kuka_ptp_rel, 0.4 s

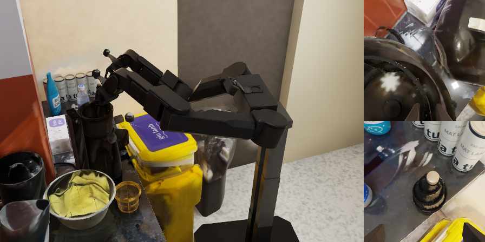R joints -56 31 -7 -66 -11 -3 81, 713 -540 218, 63 -32 -71, -44 -90 1, 62. L joints 105 -2 -90 56 94 15 -67, 733 -87 329, 48 -29 -83, -63 -77 -9, 13. Torso joints 20. Base. Camera 625 1448 1262, -12 -82 -56, -99 15 0

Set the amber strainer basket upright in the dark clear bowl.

R: GRIP(61.2)
L: PTP_REL {A1 3.07, A2 -4.90, A3 0.37, A4 8.28, A5 0.87, A6 4.04, A7 -2.65}
L: GRIP(32.0)
